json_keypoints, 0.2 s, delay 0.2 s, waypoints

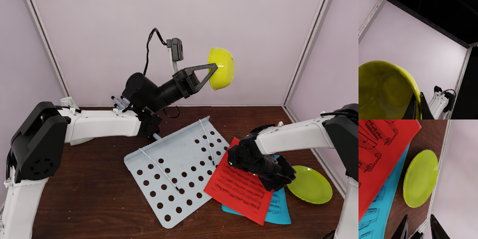R 236 -356 77, 16 -75 -64, 15 -62 77, 30. L 318 -83 432, 3 -84 54, -90 22 39, 6. Camera -163 0 661, 77 0 -63, 0 -100 0
{"right": {"points": [216.6, -266.1, 153.4, 231.8, -340.7, 57.4, 239.5, -371.8, 95.7]}, "left": {"points": [314.9, 17.9, 367.7, 306.7, -80.3, 437.4, 330.0, -86.0, 427.3]}}

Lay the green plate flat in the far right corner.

{"right": {"points": [217.7, -266.3, 154.5, 233.0, -340.9, 58.6, 240.1, -371.8, 96.4]}, "left": {"points": [318.7, 10.8, 352.1, 318.5, -88.9, 419.7, 336.0, -92.9, 411.0]}}
